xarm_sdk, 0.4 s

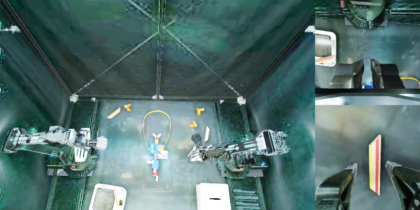R 40 -244 30, 24 10 -97, 38 -93 0, 43. L 2 336 276, 1 -8 -100, 100 1 1, 10. Camera -226 20 1231, 44 -2 -90, 1 -100 2
right.set_servo_cartesian([40.0, -244.3, 29.7, -179.7, -15.2, 22.2])
right.set_gripper_position(701)
left.set_servo_cartesian([2.2, 335.9, 276.4, 179.6, 4.7, 90.6])
left.set_gripper_position(161)

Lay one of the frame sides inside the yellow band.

right.set_servo_cartesian([41.4, -250.2, 14.6, -180.1, -14.9, 21.3])
right.set_gripper_position(720)
left.set_servo_cartesian([2.2, 335.9, 276.2, 179.7, 4.6, 90.8])
left.set_gripper_position(160)
